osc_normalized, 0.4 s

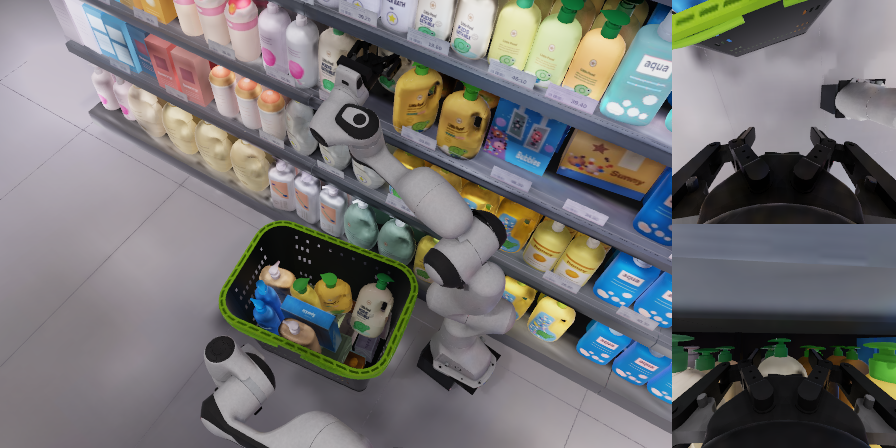R 540 -550 990, 8 -95 29, -100 -9 1, 74. L 322 304 444, -5 2 -100, -100 3 5, 85. Camera -166 485 1991, 36 -42 -83, -76 -65 0

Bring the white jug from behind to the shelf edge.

[0.002, -0.005, -0.001, 0.000, 0.000, 0.000, -0.74, 0.000, 0.000, 0.000, 0.000, 0.000, 0.000, -1.00]
